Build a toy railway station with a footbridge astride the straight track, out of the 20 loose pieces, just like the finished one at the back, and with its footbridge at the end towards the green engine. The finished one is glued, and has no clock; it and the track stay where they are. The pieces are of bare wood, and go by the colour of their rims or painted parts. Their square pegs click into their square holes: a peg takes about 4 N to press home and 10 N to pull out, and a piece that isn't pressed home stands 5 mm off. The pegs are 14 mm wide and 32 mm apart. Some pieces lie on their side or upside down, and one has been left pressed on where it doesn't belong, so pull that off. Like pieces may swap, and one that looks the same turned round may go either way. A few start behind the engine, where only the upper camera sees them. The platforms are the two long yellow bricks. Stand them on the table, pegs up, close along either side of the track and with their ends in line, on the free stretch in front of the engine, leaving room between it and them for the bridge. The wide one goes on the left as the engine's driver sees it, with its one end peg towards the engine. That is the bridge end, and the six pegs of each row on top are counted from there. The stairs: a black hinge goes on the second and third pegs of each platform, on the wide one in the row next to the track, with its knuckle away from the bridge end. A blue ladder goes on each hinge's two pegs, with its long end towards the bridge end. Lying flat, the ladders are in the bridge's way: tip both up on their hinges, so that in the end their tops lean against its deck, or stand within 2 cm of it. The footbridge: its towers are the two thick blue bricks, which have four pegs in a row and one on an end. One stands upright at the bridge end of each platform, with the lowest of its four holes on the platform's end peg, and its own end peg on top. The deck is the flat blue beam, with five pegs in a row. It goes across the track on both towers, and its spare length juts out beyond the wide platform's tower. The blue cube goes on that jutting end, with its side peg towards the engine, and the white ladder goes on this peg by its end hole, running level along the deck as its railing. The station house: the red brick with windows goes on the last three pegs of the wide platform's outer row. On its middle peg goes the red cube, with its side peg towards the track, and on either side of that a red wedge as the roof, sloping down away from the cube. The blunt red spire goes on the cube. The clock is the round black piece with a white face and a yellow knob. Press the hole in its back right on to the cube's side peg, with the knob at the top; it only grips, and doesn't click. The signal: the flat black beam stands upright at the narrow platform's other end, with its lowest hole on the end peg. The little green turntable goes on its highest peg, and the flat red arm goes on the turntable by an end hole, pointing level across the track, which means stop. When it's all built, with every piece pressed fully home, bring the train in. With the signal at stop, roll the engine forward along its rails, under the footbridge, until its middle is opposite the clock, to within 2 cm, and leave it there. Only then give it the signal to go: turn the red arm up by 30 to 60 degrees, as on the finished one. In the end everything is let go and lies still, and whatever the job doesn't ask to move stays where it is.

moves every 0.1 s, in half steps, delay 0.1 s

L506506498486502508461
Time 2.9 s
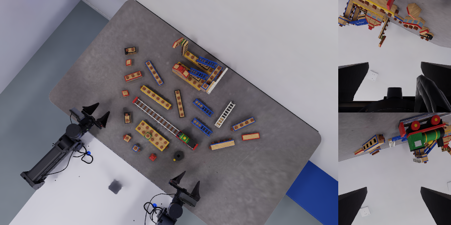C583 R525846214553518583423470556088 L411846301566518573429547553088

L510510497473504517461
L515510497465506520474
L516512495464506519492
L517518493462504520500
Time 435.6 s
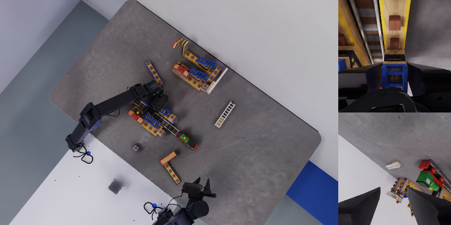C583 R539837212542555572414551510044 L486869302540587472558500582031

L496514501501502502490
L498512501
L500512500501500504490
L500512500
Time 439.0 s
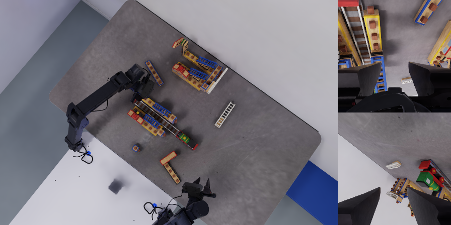C583 R539837212542555572414551510044 L475850322549587490554479582045

L514538564535518524500
L513542562532520524500
L507540554528518522500
L502532543523516518500
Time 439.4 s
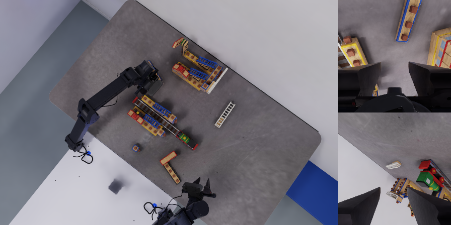C583 R539837212542555572414551510044 L478857333537593503566472570045

L502526533518512514500
L503522528513510511500
L502520520510508510500
L500518517509506509500
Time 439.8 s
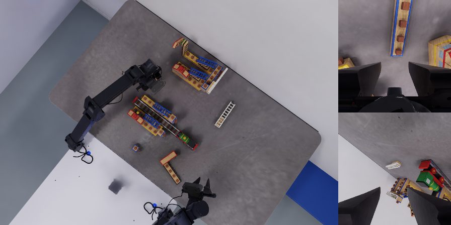C583 R539837212542555572414551510044 L480863339530595510573470562045

L501512514507504507500
L502510513506504505500
L501510512506504505500
L498512511505504506500
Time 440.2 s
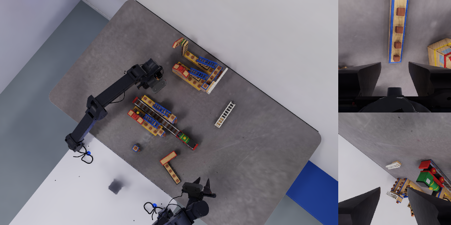C583 R539837212542555572414551510044 L480865342527595513576470558045

L498512511505504506500
L497508507504502505500
L498502504
hold
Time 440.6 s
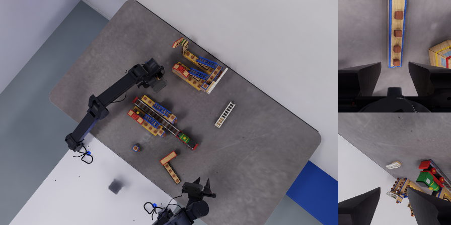C583 R539837212542555572414551510044 L480867343526596514578471556045

hold
hold
hold
hold
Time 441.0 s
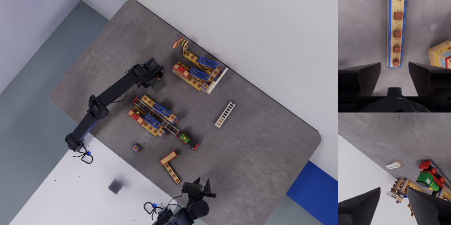C583 R539837212542555572414551510044 L480867344525596515578471556045

hold
hold
hold
L503520508503502500500
L506534515504502502500
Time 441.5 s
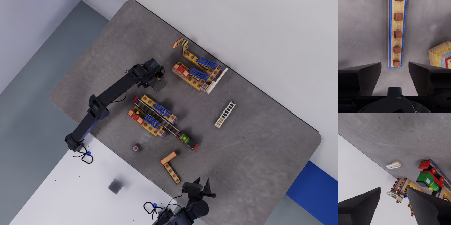C583 R539837212542555572414551510044 L480867344525596515578471556045

L507542520505502504500
L505534516
L505518514
L505512511
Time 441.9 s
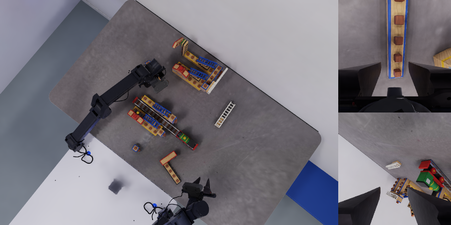C583 R539837212542555572414551510044 L481874346523596516579472554045

L504514509
L504516509
L503516508
L503514508
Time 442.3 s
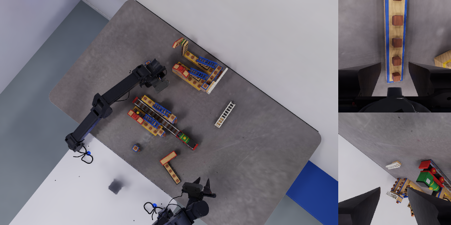C583 R539837212542555572414551510044 L482877347523596517579472554045

L505514506
L502512506
L501504504503500500460
L501498504503500500460
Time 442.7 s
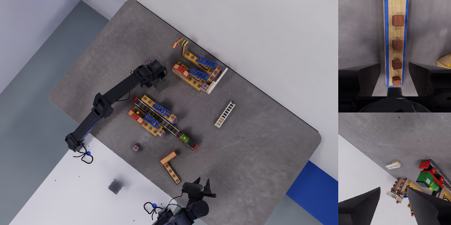C583 R539837212542555572414551510044 L482880347523596517579472554039

L500498503502500499468
L500498503500500500468
L501498502500500500468
hold
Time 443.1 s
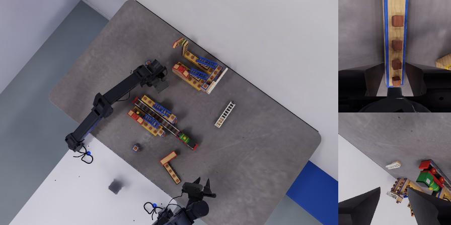C583 R539837212542555572414551510044 L483879348523596517579471554033

hold
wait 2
L498478497
L494454492
L479432468498498501490
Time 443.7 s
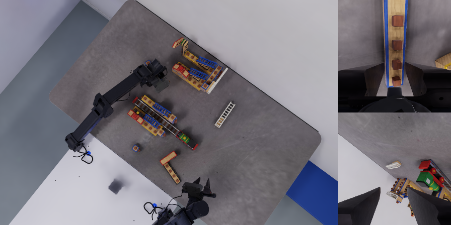C583 R539837212542555572414551510044 L482878347522596517579472554033

L466416443498496501490
L462406427502494499490
L459410423502494496490
L456416423505494494490
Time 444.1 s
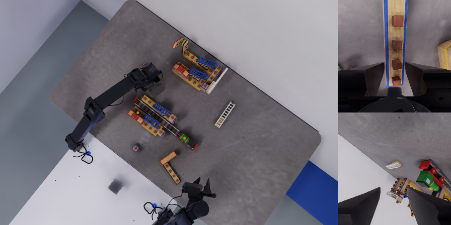C583 R539837212542555572414551510044 L475864336520597516579474555033

L454418422507494490490
L462430431509494489490
L469444441508496487490
L470454445507496490490
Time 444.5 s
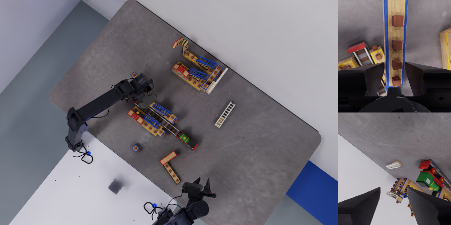C583 R539837212542555572414551510044 L466850322524595519577469556033

L480468465504496492490
L480470462506496491490
L472472451506498488490
L467464437508498487490
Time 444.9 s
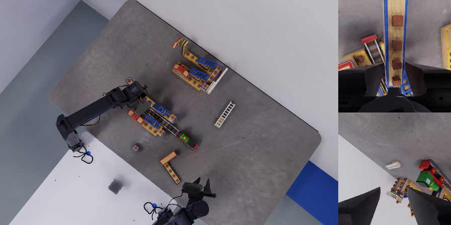C583 R539837212542555572414551510044 L461846313527594522575465556033

L482468461506498488490
L479478461505498489490
L471484450505500486490
L466478436505500484490
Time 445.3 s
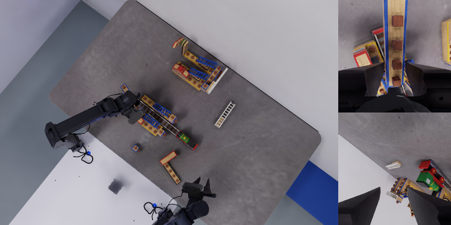C583 R539837212542555572414551510044 L455842303532591524573460555033

L481480460505498486490
L479494461503500488490
L472504451503502488490
L466506436502504486490
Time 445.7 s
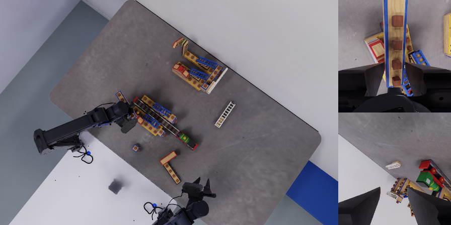C583 R539837212542555572414551510044 L449841293538589525572454553033

L481498460503500488490
L484510465501500492490
L481524460501502494490
L472536448499504496490
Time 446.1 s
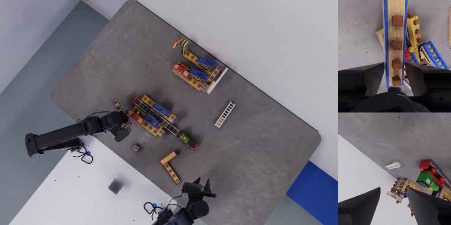C583 R539837212542555572414551510044 L444844284542588524572452551033

L483520466500502493490
L487526472498502497490
L488538469498502501490
L482552461497504507490
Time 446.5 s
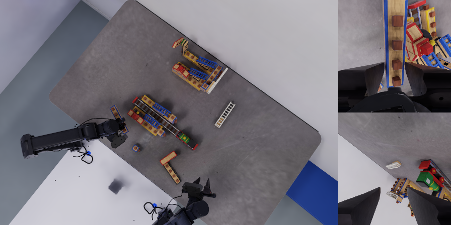C583 R539837212542555572414551510044 L439852276541589521574454549033

L490532475
L491532477498502504490
L489544471497504507490
L484556465497506512490
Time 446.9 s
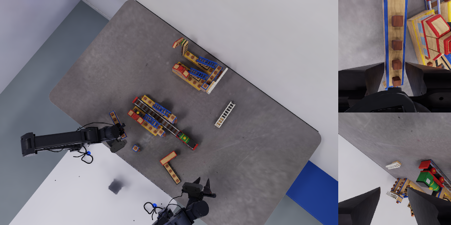C583 R539837212542555572414551510044 L435861270536592518579460547033

L491534477497504507490
L495528484498502504490
L497530485499502506490
L493532483500504507490
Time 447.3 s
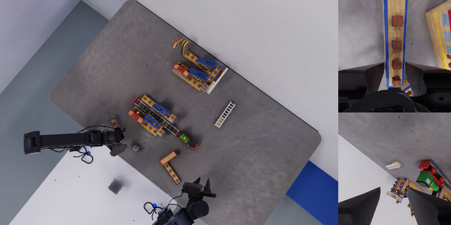C583 R539837212542555572414551510044 L433870265528595515583468545033

L498524487501502504490
L500516493
L502512496
L503512498
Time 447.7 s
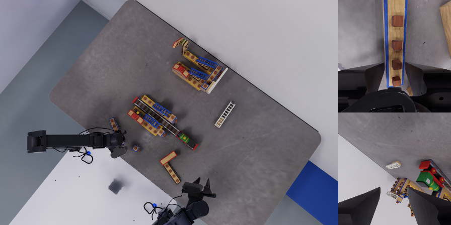C583 R539837212542555572414551510044 L431875263524596515586472543033

L504512499
L504512499500500497490
L504512499
L504512499
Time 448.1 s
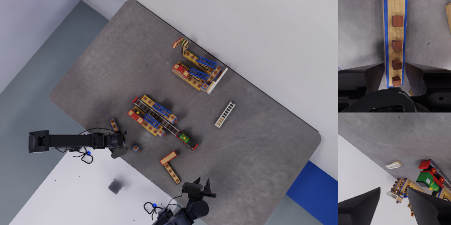C583 R539837212542555572414551510044 L431878262524596515586472543033

L504506499
L506500501
L506498501
L504498499
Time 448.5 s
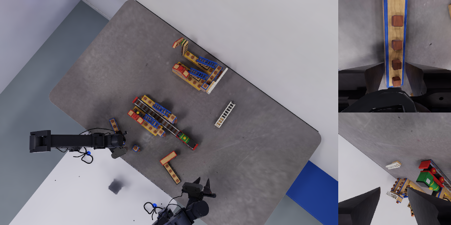C583 R539837212542555572414551510044 L431879262524596515586472543033

L504498499
L506498501
L504500499
L504498499
L504498499
L504500499
L504500499
L504500499
L504498499
L504498499
L504500499499500498514
L504500499499500498514
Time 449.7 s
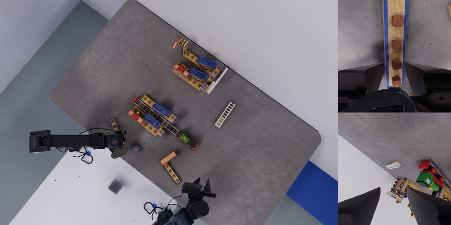C583 R539837212542555572414551510044 L431879262524596515586472543033

L504500499499500498512
L496500498
L496500498
L494500499
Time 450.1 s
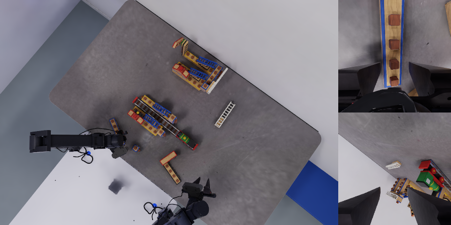C583 R539837212542555572414551510044 L432879263526595515585470543045

L494500499
L492498499
L490496500502500503500
L488474501
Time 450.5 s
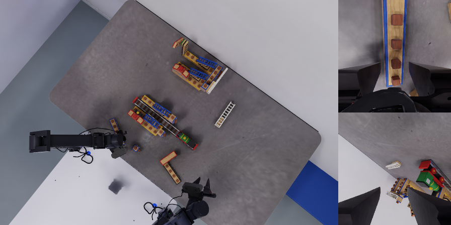C583 R539837212542555572414551510044 L431879262525596514586472543045

L486454501503498500500
L480442520503488488500
L468446538505478476500
R481506511501496504505 L465460547506472471500
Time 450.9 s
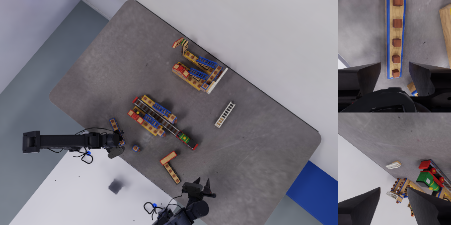C583 R539837212542555572414551510044 L428871263529595515582467546045

R462510523500490507505 L469472550508472470500
R445516530498486514500 L477478544510476473500
R436522531496484518500 L484478539510478473500
R441520528496486518500 L487480534508482477500
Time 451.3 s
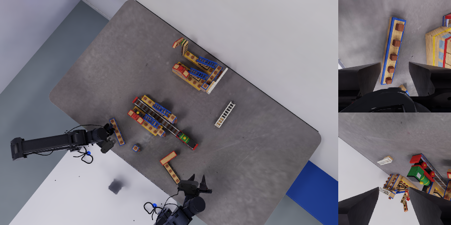C583 R531839217533557575412547503049 L422865271542587523567452557045

R441522528493486517500 L489480533509482479500
R438524530490484520500 L488480531511482477500
R442520530490484520500 L490482530511482477500
R442516530489486518500 L489480533512482476500
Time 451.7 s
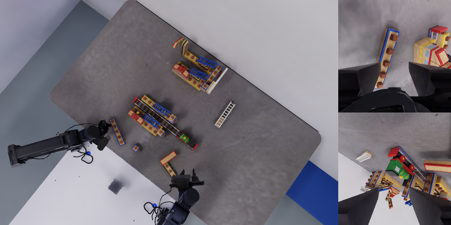C583 R519843223516564575407536490049 L418862276551580532553442561045

R437516533486484518500 L487478534513480473500
R447516529486486515500 L488480531512482476500
R447514529482488513500 L490482527514484478500
R441516531481486511500 L491480529515484477500
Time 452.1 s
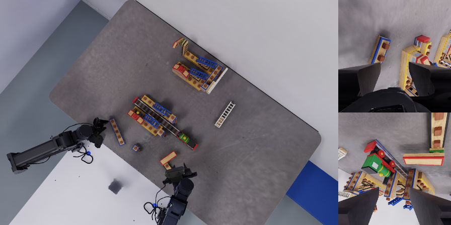C583 R508846229501571570406525476049 L415860281558570542537431562045

R442516530481488511500 L491480529514484478500
R444518528480490510500 L486478532513482481500
R439516532480490510500 L485476533513480481500
R436516534479488508500 L483474535514478482500
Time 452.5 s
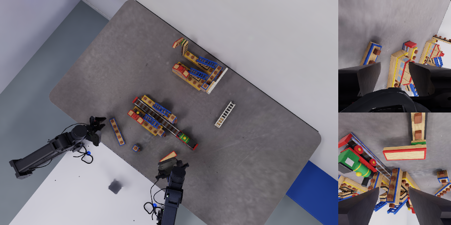C583 R496849235489579561408515465049 L413857285561559553522423560045

R437518533479490505500 L481474539509478491500
R437518533480492502500 L478472541503474498500
R436518534480494502500 L478470541501476502500
R461512521487498502500 L487474529504484499500
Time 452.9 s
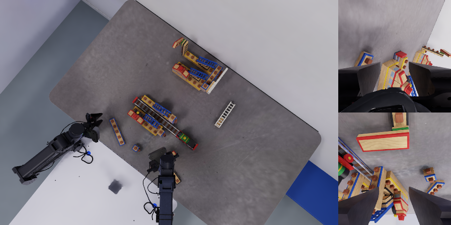C583 R483852241482586548411506456049 L408855291555557561513422561045

R462512520488498501500 L485474533503482500500
R452514525486498498500 L479470540500476503500
R436518534484496499500 L474462549500472503500
R461512521489498498500 L481470536503480500500
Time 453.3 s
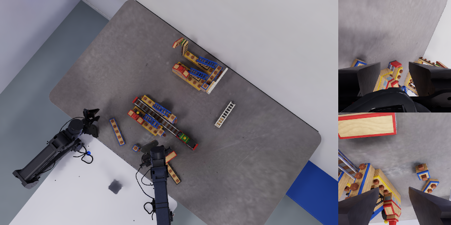C583 R474855247480589540412502452049 L405852297545560566508424564045

R462514520490500497500 L480472537504480499500
R453516527489502495500 L473468544501476502500
R436520534489500495500 L467460553502470503500
R462514520493502497500 L480468537504482499500
